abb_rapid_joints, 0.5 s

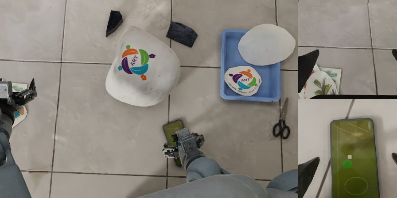R joints -92 69 -3 100 32 -27 34, 223 -122 32, 46 3 -89, 8 -100 1, 101. L joints 71 -70 -43 -91 -2 29 31, 534 336 217, 77 -20 -60, -26 -96 -2, 101. Camera 124 18 1362, 20 -6 -98, -28 -96 0
T_ROB_R: MoveAbsJ [-92.0,69.3,-2.8,99.9,32.0,-26.9,34.1], vmax, fine, tool0;
T_ROB_R: g_MoveTo 101.4;
T_ROB_L: MoveAbsJ [70.6,-69.8,-43.0,-91.5,-2.5,29.4,30.8], vmax, fine, tool0;
T_ROB_L: g_MoveTo 101.4;

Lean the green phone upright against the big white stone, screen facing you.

T_ROB_R: MoveAbsJ [-89.6,68.9,-5.1,96.1,34.0,-23.8,34.5], vmax, fine, tool0;
